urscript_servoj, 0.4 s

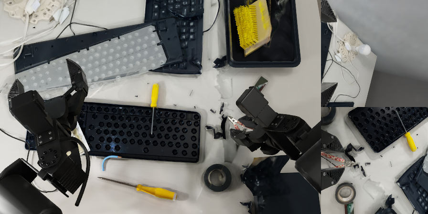R joints -7 -38 21 -135 -23 89 19, 371 -161 70, 31 31 -90, 72 -69 0, 28. L joints 10 26 -5 -141 52 38 55, 478 263 255, 91 23 -34, 29 -95 14, 106. Camera 152 45 1091, 26 -2 -96, -6 -100 0
servoj([-0.1241, -0.6636, 0.3686, -2.3597, -0.3999, 1.5535, 0.3295]) # right
rq_move(188) # right
servoj([0.1815, 0.4545, -0.0871, -2.4683, 0.9097, 0.6549, 0.9673]) # left
rq_move(4) # left

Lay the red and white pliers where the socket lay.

servoj([-0.1268, -0.6458, 0.3874, -2.3719, -0.4005, 1.5562, 0.3113]) # right
rq_move(255) # right
rq_move(5) # left
